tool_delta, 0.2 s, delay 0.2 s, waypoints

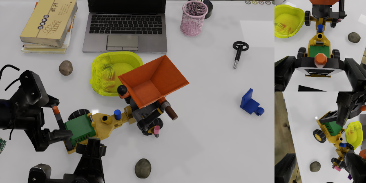R -100 533 172, -21 80 57, 15 -55 82, 78. L -179 563 309, 63 71 31, 45 -1 -90, 75. Camera 726, 0 83 56, 100 0 0

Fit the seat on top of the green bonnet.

R500501500502500499501 L498499480500499501500
